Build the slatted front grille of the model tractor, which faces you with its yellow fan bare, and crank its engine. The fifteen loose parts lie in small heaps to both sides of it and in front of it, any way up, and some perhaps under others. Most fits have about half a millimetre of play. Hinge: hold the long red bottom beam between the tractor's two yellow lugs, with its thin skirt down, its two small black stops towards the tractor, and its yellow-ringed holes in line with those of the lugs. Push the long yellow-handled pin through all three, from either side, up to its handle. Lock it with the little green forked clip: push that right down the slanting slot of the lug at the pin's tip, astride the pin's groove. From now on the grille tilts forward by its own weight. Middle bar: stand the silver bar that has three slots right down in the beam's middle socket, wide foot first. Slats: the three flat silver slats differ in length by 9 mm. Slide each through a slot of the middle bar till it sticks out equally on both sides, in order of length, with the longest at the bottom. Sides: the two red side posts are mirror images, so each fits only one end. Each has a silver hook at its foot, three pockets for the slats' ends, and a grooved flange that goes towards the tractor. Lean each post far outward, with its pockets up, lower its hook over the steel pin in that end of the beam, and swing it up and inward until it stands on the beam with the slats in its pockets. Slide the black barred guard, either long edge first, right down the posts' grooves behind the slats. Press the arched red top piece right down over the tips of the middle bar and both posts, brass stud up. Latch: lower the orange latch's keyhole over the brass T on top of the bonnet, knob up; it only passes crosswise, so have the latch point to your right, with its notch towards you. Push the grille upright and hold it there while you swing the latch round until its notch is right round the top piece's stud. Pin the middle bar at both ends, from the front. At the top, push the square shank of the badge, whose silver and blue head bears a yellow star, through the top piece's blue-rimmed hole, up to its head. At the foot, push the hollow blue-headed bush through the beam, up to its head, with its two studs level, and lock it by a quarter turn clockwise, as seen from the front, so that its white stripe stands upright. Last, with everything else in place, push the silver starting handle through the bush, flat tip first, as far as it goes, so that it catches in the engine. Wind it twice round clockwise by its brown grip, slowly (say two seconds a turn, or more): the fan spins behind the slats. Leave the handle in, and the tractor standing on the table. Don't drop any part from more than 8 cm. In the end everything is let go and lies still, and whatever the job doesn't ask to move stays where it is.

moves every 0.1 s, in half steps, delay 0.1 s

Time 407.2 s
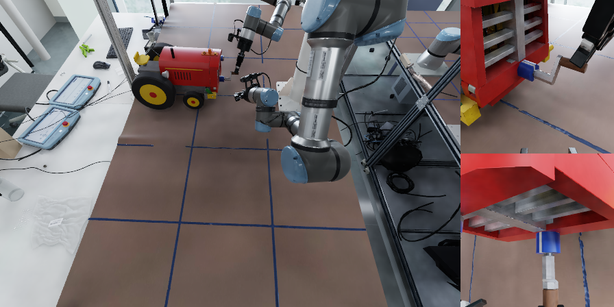C556 R504716532469579446506558581015 L508722497462558573589500546043

R501546520
R501536512
R498526506
R498514504
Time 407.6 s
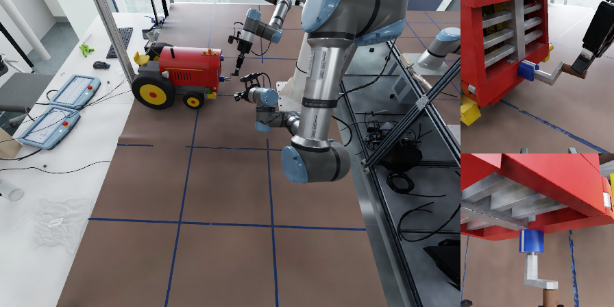C556 R504721534469579447506557582015 L508722497462558573589500546043

R498508502
hold
hold
hold
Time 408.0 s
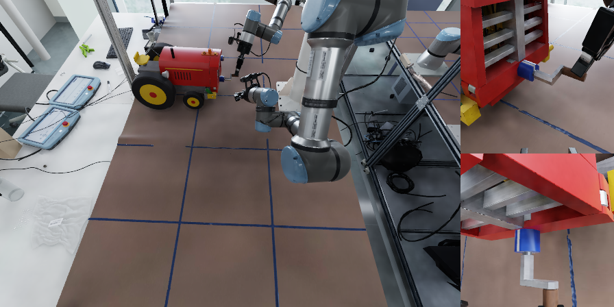C556 R504722535469579447506558582015 L508722497462558573589500546043

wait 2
R498512500
R498524498
R498534492
R497540486
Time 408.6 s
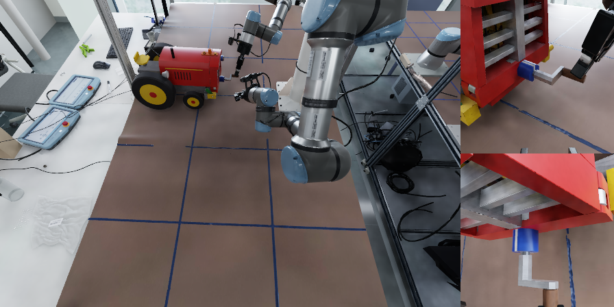C556 R504724535469579447506557582015 L508722497462558573589500546043

R497538478
R497536472
R496532466
R496526460
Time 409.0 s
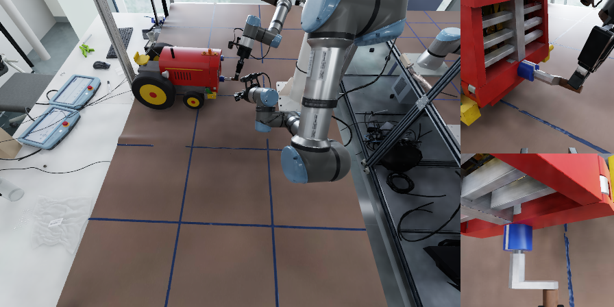C556 R504729532469579447506557582015 L508722497462558573589500546043

R496520456
R496514452
R496506450
R496498450
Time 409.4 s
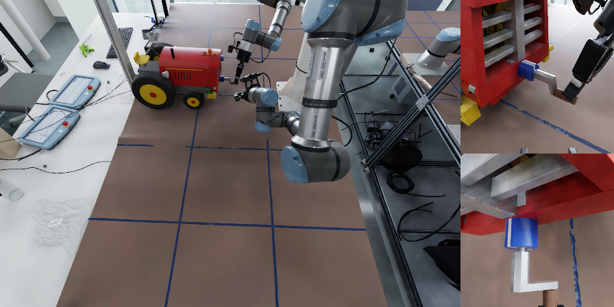C556 R503731527469579447506557582015 L508722497462558573589500546043

R496490452
R496482452
R496474456
R496470460
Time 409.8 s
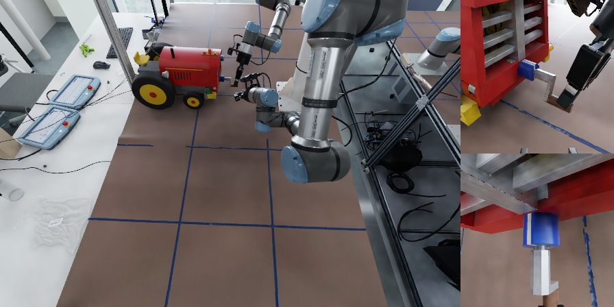C556 R503730522469579447506557582015 L508722497462558573589500546043

R496464466
R497458472
R497454480
R497452486
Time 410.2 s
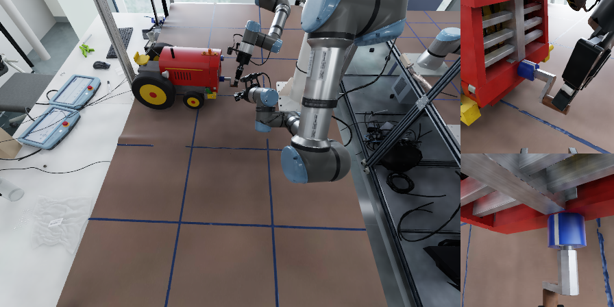C556 R502726518469579447506557582015 L508722497462558573589500546043

R500450494
R500450502
R500450510
R501452518
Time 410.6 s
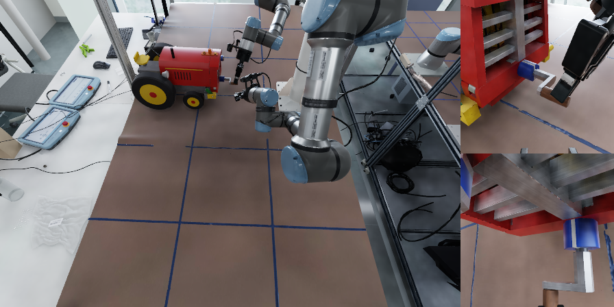C556 R502720517469579447506558582015 L508722497462558573589500546043

R501458528
R502462532
R502468538
R502474542
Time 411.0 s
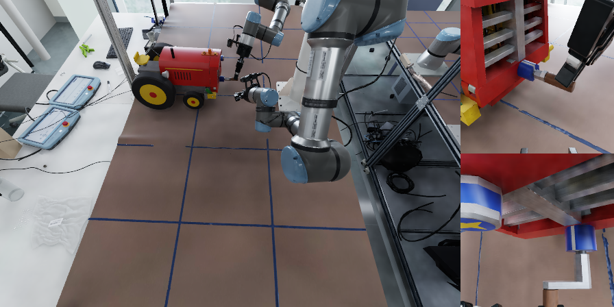C556 R503716520469579447506558582015 L508722497462558573589500546043

R502482546
R504490548
R504498550
R504506550
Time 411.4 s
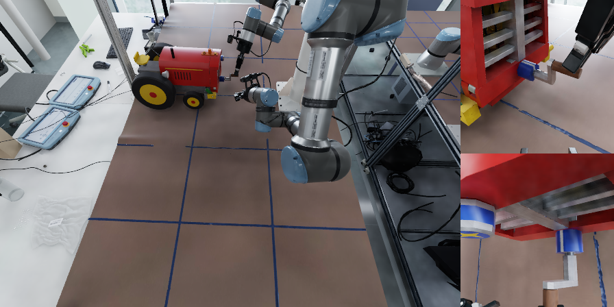C556 R503714525469579447506558582015 L508722497462558573589500546043

R502514548
R502520546
R502528540
R502534536
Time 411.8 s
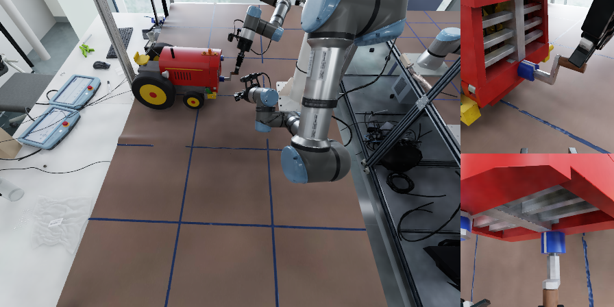C556 R504715531469579447506558582015 L508722497462558573589500546043

R501540528
R501544522
R501548514
R498550508
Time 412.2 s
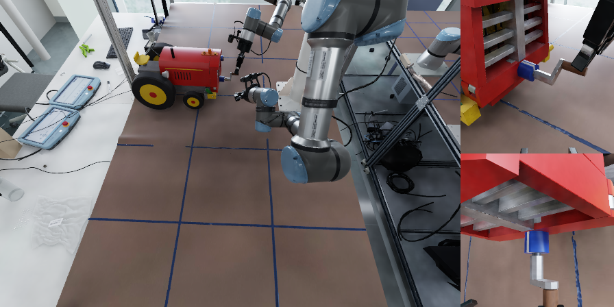C556 R504720534469579447506558582015 L508722497462558573589500546043

R498548498
R498548490
R497544482
R497540474
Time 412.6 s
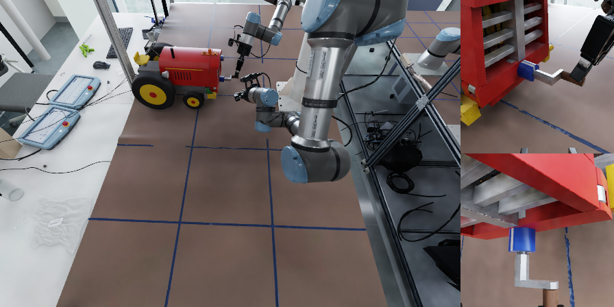C556 R504726534469579447506557582015 L508722497462558573589500546043

R496534468
R496530462
R496522458
R496514454
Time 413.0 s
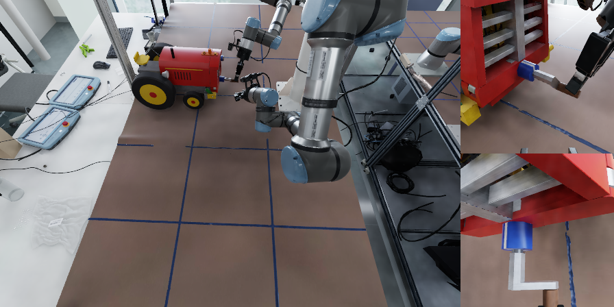C556 R504730530469579447506557582015 L508722497462558573589500546043

R496508462
R497504472
R497502484
R500500490
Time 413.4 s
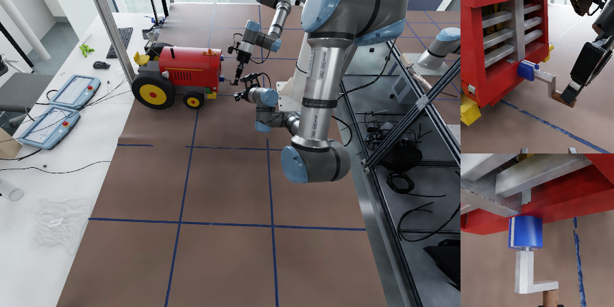C556 R503732526469579447506557582015 L508722497462558573589500546043

R500500496
hold
hold
hold
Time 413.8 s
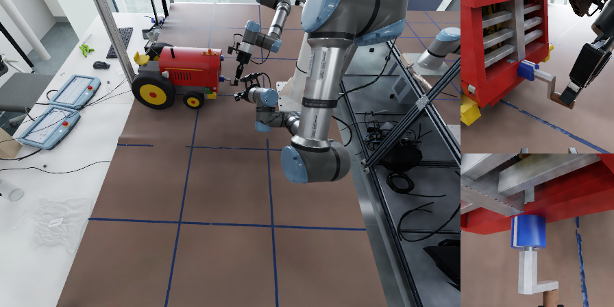C556 R503732526469579447506557582015 L508722497462558573589500546043

R500498498500500500514
R500498498500500500511
R500498498500500500511
R500498498500500500511
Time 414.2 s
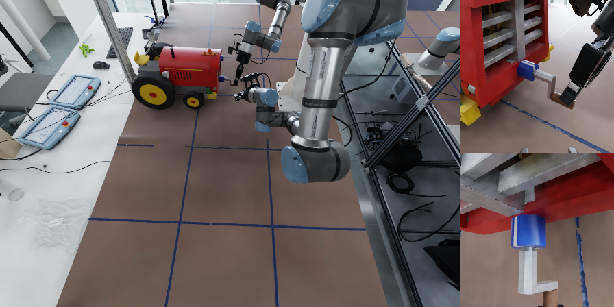C556 R503732526469579447506557582017 L508722497462558573589500546043

R500500498500500500510
hold
hold
hold
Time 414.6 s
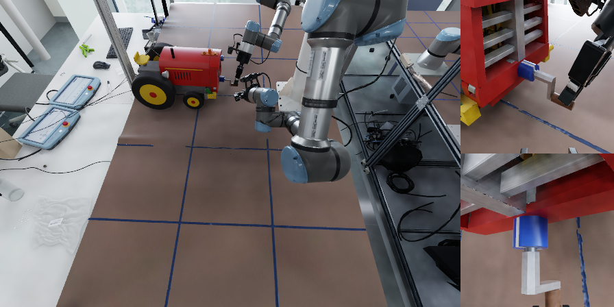C556 R503731526469579447506557582027 L508722497462558573589500546043

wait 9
R509476516
R520452533
R510424546499510512500
R499402554499520526500
R468408542498534544500
R441418529499546560500
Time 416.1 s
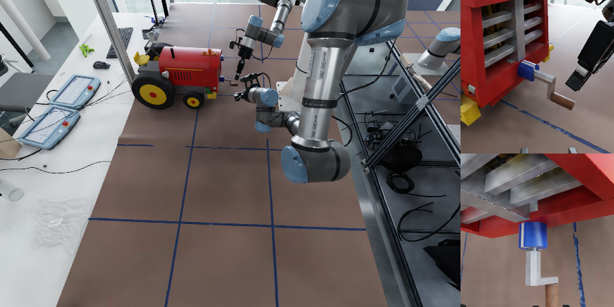C556 R504723531461576448506558581027 L508722497462558573589500546043

R435436515499546560500
R436450507499544554500
R442476497500530538500
R445500487499520524500
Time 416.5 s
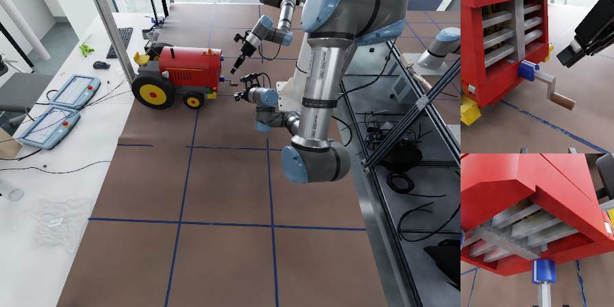C556 R496716533436564458507560580027 L508722497462558573589500546043

R451516482501510514500
R457524480500506506500
R463522484
R469518487
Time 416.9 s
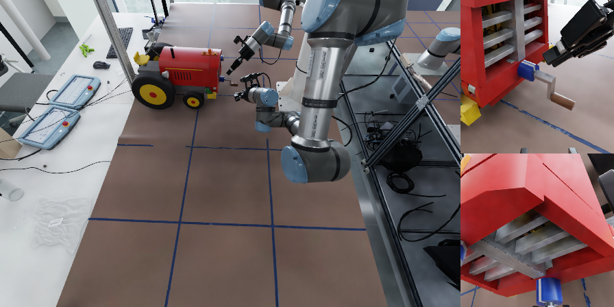C556 R491718530431560461507560580027 L508722497462558573589500546043

R480512491
R486508495
R492504496
R494500498
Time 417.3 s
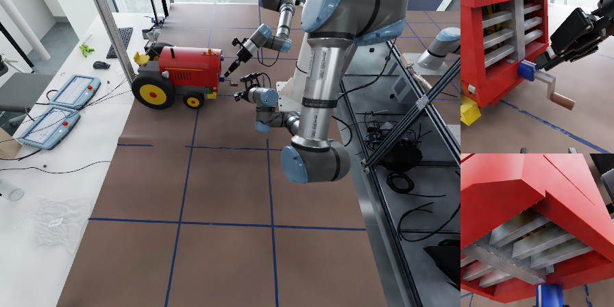C556 R489719529430560461507560580027 L508722497462558573589500546043

R496500500
R496498500
hold
hold
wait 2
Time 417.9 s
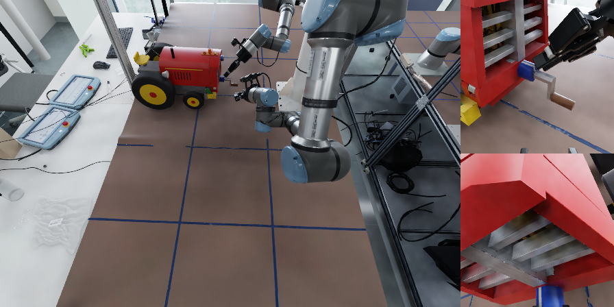C556 R488719529430560461508560580027 L508722497462558573589500546043

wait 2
R496504496500500502520
R492510494500500502520
R488514493500500502520
R484516491500500502520
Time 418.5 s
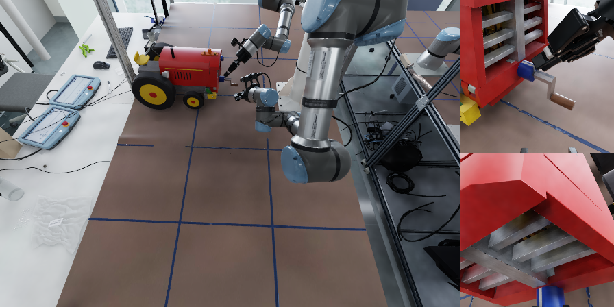C556 R487720529430560461507560580037 L508722497462558573589500546043

R482516491500500502510
R482516491
R481516489
R481518489
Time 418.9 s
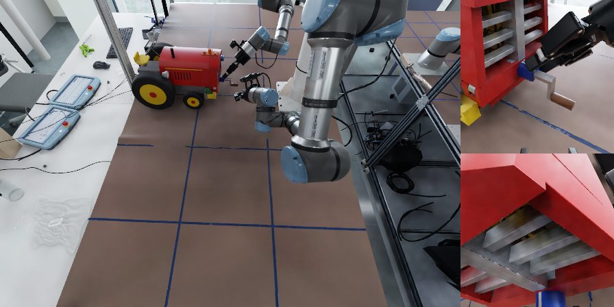C556 R485722528430559461507560580047 L508722497462558573589500546043

R484516491
R486514493
R490510494
R494506496
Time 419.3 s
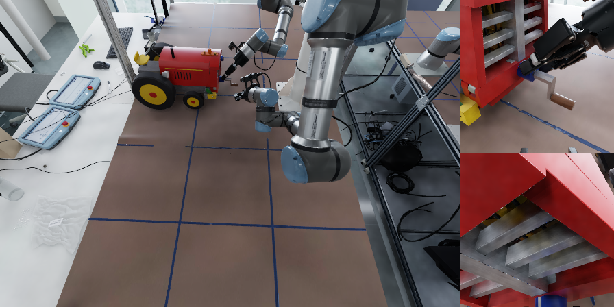C556 R483724527429559461507560579047 L508722497462558573589500546043

R496502498
hold
hold
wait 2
R500500500500500500460
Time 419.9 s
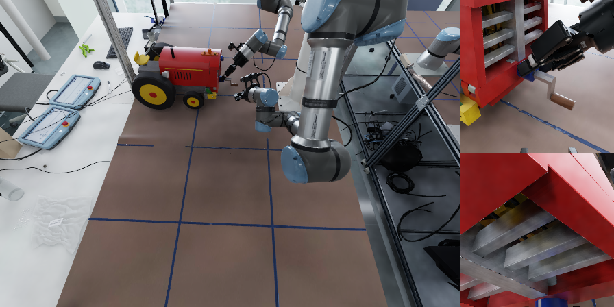C556 R483724526429559461507560580047 L508722497462558573589500546043

R500500500500500500460
R500500500500500500460
hold
R500500500500500500465
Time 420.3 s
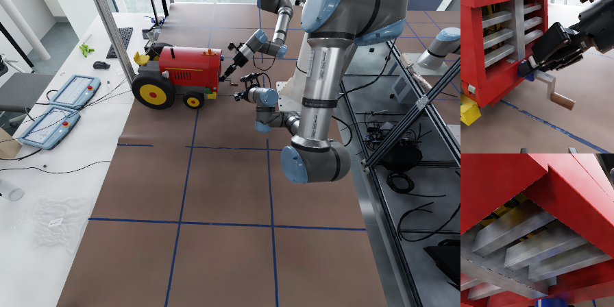C556 R483724526429559461507560580033 L508722497462558573589500546043

R500500500500500500468
R500500500500500500468
R500500500500500500468
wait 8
R500500500494500500490
R500500500488500501490
R500500500480500501490
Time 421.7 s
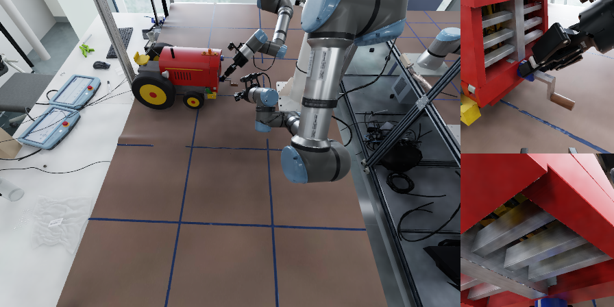C556 R483724526429559461507561579033 L508722497462558573589500546043

R500500500474500501490
R500500500474500501490
R500500500474500503490
R500500500480500503490
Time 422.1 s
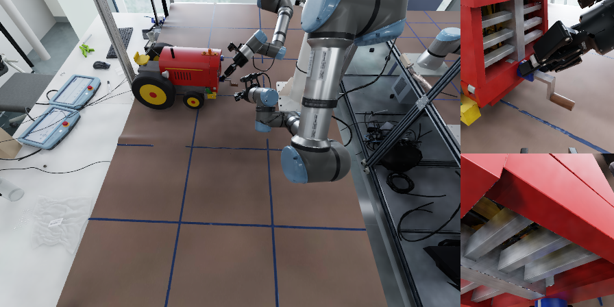C556 R483724526429554455506569572033 L508722497462558573589500546043

R500500500486500501490
R500500500492500500490
hold
hold
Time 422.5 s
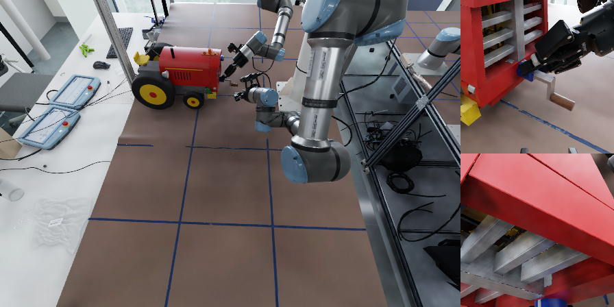C556 R483724526429551452506573568033 L508722497462558573589500546043

R500500500500500500514
R500500500500500500514
R500500500500500500514
R500500500500500500514
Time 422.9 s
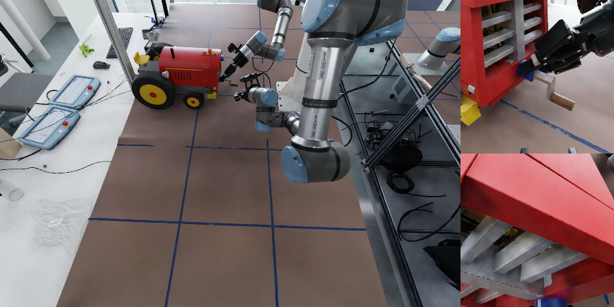C556 R483724526429551452506573568033 L508722497462558573589500546043

R500500500500500500514
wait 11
R521486515
R541470528
R577446552
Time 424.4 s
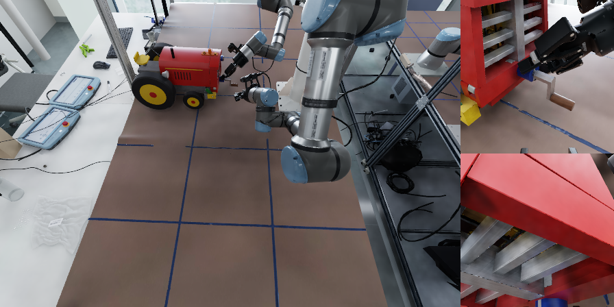C556 R483723527429551452506573568046 L508722497462558573589500546043

R606428569
R606428569
R597432563
R568452545
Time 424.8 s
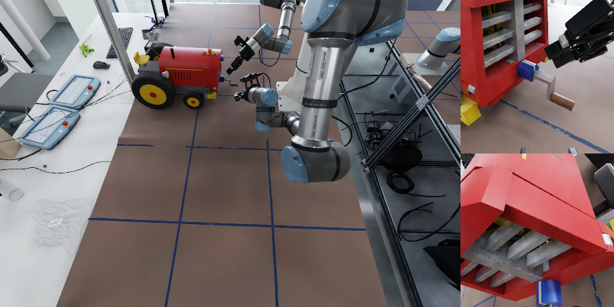C556 R495715535429551452506573568046 L508722497462558573589500546043

R544468530
R525482517
R514492507
R508496504
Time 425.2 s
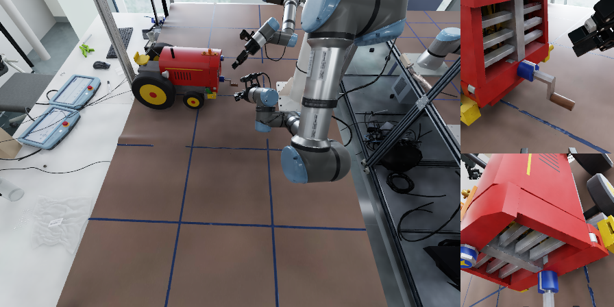C556 R500711538429551452506573568046 L508722497462558573589500546043

R504500502
hold
hold
hold
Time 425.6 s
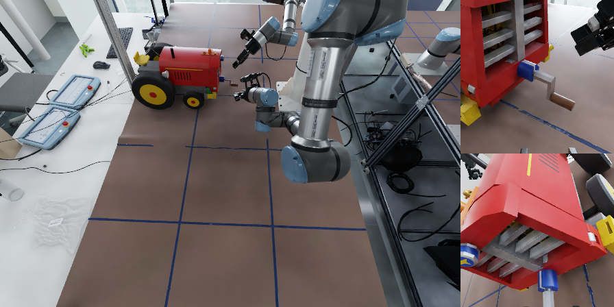C556 R500711538429551452506573568046 L508722497462558573589500546043

hold
hold
hold
hold
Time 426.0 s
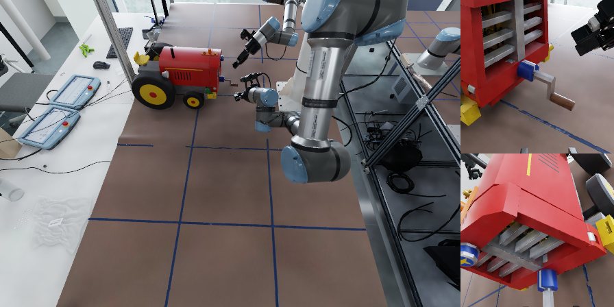C556 R500711538429551452506573568046 L508722497462558573589500546043

hold
hold
hold
hold
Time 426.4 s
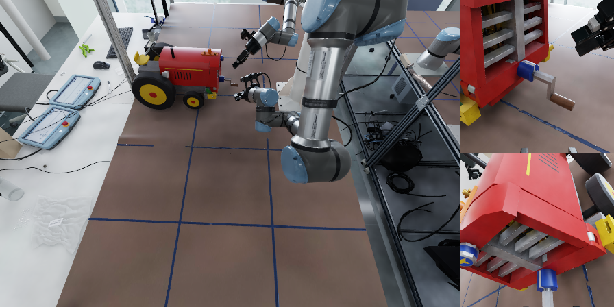C556 R500711538429551452506573568046 L508722497462558573589500546043

hold
hold
hold
hold
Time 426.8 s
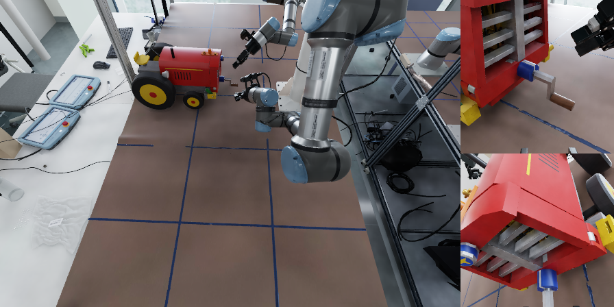C556 R500711538429551452506573568046 L508722497462558573589500546043

done
